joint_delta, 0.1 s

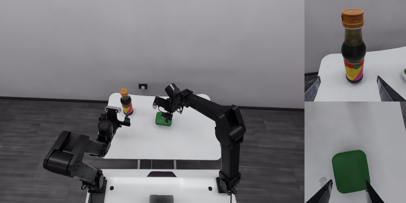R joints 33 118 88 -41 -11 -39, 375 -28 123, 14 34 -93, 96 -29 3, 50. L joints -12 86 11 61 -2 0, 353 228 165, 94 -18 -28, -19 -98 0, 88. Camera -88 48 955, 55 0 -84, 0 -100 1

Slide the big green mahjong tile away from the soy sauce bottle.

R515590637384509450499 L500532521519507504500
